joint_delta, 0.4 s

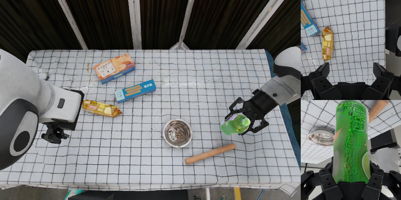R joints -42 27 25 -108 12 84 -21, 417 -308 182, -59 56 -58, -69 -73 0, 60. L joints 0 -41 0 -154 1 114 46, 330 256 317, 1 1 -100, -100 1 -1, 85. Camera 223 2 852, 36 3 -93, 12 -99 1

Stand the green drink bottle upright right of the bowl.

R515642482589489450499460
